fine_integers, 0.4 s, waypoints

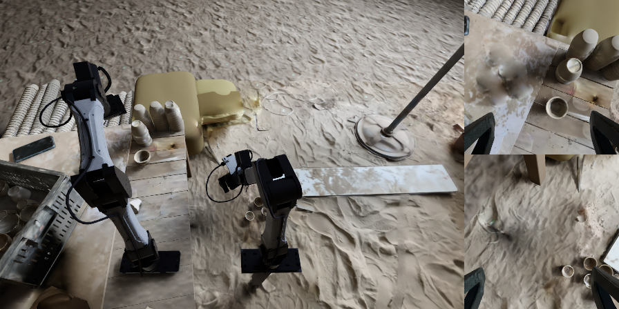R 348 -70 473, 41 37 -83, 59 -80 -7, 97. L 418 363 801, 48 28 -83, 50 -87 0, 85. Camera -187 -48 1427, 57 -3 -82, -2 -100 2
34839,-7028,47305,-26629,-8458,-7616,9747,41794,36313,80085,-27713,-7451,-8433,8543

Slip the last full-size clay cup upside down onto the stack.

36883,6177,56685,-25312,-10237,-8295,9766,41786,36311,80102,-27714,-7458,-8461,8624
